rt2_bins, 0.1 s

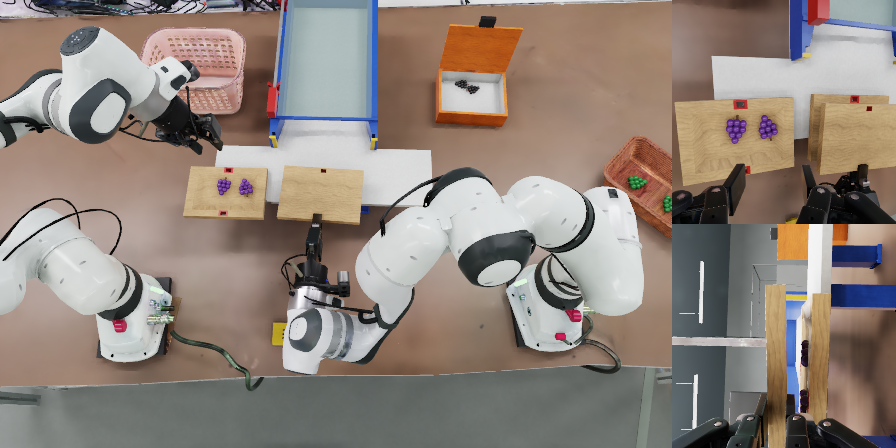R 149 47 173, 99 -11 1, 1 -3 -100, 17. L 264 278 336, -2 -34 -94, -5 -94 34, 51. Camera -304 -4 1267, 38 1 -93, -2 -100 -1

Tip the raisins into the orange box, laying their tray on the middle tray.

0 128 128 127 128 128 128 255 128 128 128 128 128 128 107
